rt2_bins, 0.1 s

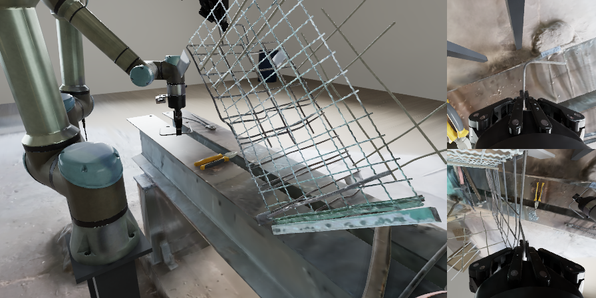R 505 -62 487, 51 -15 -85, -13 96 -25, 7. L 433 191 59, 0 0 -100, 36 93 0, 6. Camera -71 -892 472, 52 76 -39, 82 -57 0

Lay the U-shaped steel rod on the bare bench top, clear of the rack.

0 128 128 128 128 128 128 255 135 148 127 128 128 150 254
